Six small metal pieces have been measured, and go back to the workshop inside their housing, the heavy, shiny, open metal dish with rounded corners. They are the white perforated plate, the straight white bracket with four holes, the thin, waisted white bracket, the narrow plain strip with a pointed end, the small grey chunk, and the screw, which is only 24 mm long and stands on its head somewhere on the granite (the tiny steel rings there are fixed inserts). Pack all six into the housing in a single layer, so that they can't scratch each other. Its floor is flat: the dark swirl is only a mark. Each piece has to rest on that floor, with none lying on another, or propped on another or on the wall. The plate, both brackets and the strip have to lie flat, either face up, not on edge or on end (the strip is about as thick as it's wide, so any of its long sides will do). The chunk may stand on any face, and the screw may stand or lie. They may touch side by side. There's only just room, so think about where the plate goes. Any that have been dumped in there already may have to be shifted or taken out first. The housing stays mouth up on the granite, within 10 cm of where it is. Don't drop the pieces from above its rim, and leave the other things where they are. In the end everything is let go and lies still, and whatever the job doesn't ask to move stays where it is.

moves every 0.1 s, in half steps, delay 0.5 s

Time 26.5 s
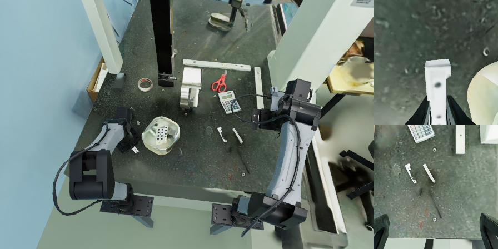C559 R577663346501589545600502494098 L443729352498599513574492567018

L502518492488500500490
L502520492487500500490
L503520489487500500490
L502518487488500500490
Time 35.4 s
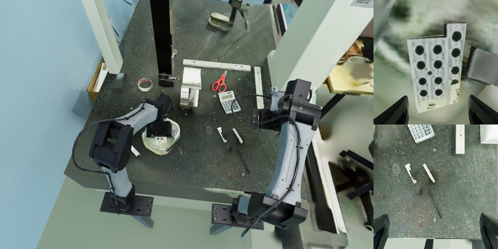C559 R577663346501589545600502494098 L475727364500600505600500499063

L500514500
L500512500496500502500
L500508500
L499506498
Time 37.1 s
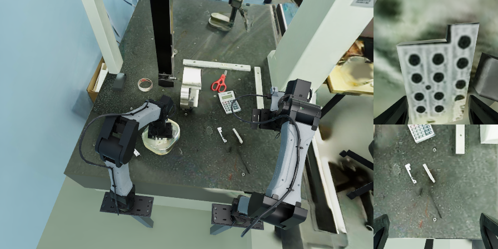C559 R577663346501589545600502494098 L475731364499600501600501499063

L499478498506500499490
L499454498513500495490
L500424500522496490490
L498396501530494488490
L498408501526478488490
L495434498515462490490
L493466499506450490490
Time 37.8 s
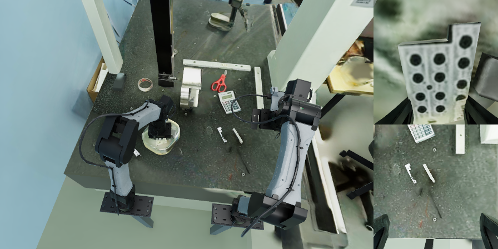C559 R577663346501589545600502494098 L475731364499600501600501499054

L492476502503444489490
L493476508506442490490
L493476508508440489490
L494476510509440488490
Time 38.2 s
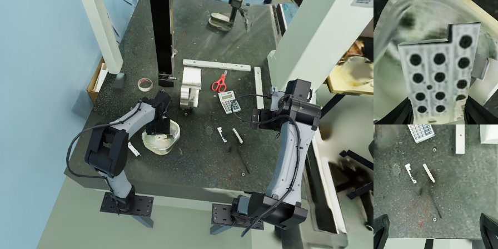C559 R577663346501589545600502494098 L476718365504599513600496505054

L492476511509438488490
L491476512511438487490
L488478511508436486490
L488488511507452492490
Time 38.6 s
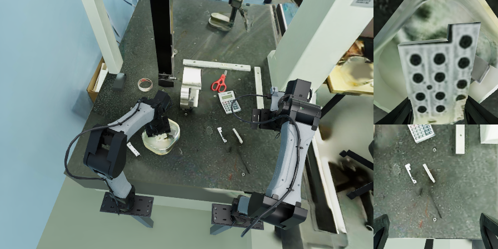C559 R577663346501589545600502494098 L475718364503599511595494529054

L492494514506468494490
L494500515505482497490
L495506516504488498490
L495510516501490502490
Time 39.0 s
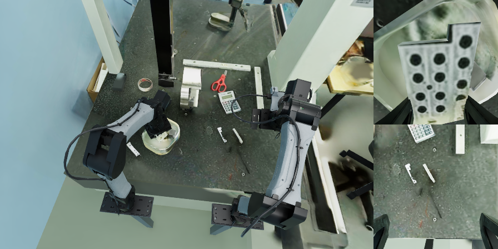C559 R577663346501589545600502494098 L475717364504599512584490554054

L496512518501492502490
L496504518503494501490
L497494520506494499490
L497488520508494498490
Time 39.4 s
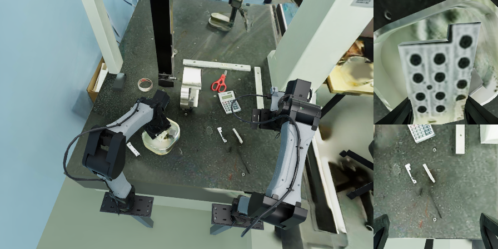C559 R577663346501589545600502494098 L475718364504599512578489562054

L497486520510494497490
L497488520510494497490
L497488520508494498490
L496488518508496498490
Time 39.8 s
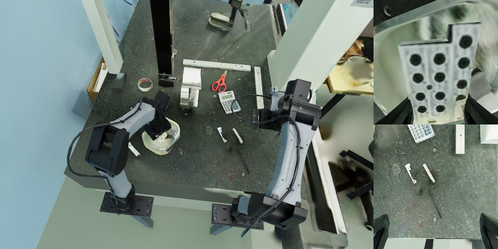C559 R577663346501589545600502494098 L475721364502600508577493563054

L498490513506496499490
L499494507
L499494503
L498494501
L500494500
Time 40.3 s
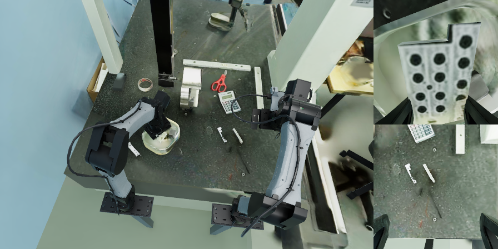C559 R577663346501589545600502494098 L475720366503599510576491564054

L500494500
L500496500
L500496500
hold
